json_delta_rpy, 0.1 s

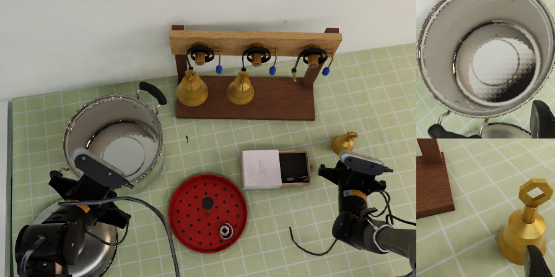R 319 -300 75, 78 -36 -52, -42 -91 -1, 25. L 295 234 256, 54 -18 -82, -60 -76 -24, 14. Camera 95 74 987, 33 -5 -94, -15 -99 0

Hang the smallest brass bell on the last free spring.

{"right": {"position": {"x": -0.1, "y": 0.9, "z": 0.4}, "rotation": {"roll": -0.1, "pitch": -0.2, "yaw": -0.9}, "grip": 0.24}, "left": {"grip": 0.13}}
